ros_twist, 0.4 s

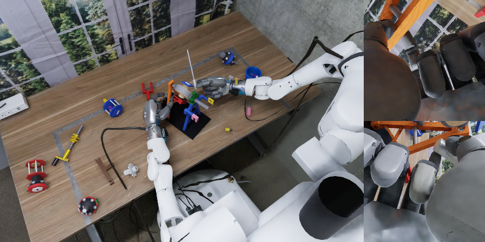R 542 -144 168, 13 98 12, -58 -2 82, 12, tips -53 -144 232, -53 -164 233, -24 -130 145, -1 -129 144, 15 -131 138. L 583 -30 124, 25 -93 -26, 96 27 -6, 10, tips -51 159 218, -51 177 218, -26 152 124, -7 162 127, 13 158 114. Camera -15 290 1093, 42 -27 -87, -54 -84 0

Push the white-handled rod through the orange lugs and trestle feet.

right_twist: {linear: {x: 0.000, y: 0.000, z: 0.000}, angular: {x: 0.00, y: 0.00, z: 0.00}}
right_gripper: {position: 0.000}
right_thumb: {thumb_x: 0.000, thumb_y: 0.000, thumb_z: 0.000}
right_index: {index_x: 0.000, index_y: 0.000, index_z: 0.000}
right_middle: {middle_x: 0.000, middle_y: 0.000, middle_z: 0.000}
right_ring: {ring_x: 0.000, ring_y: 0.000, ring_z: 0.000}
right_little: {little_x: 0.000, little_y: 0.000, little_z: 0.000}
left_twist: {linear: {x: -0.011, y: -0.003, z: 0.000}, angular: {x: 0.00, y: 0.00, z: 0.00}}
left_gripper: {position: 0.000}
left_thumb: {thumb_x: 0.000, thumb_y: 0.000, thumb_z: 0.000}
left_index: {index_x: 0.000, index_y: 0.000, index_z: 0.000}
left_middle: {middle_x: 0.000, middle_y: 0.000, middle_z: 0.000}
left_ring: {ring_x: 0.000, ring_y: 0.000, ring_z: 0.000}
left_little: {little_x: 0.000, little_y: 0.000, little_z: 0.000}
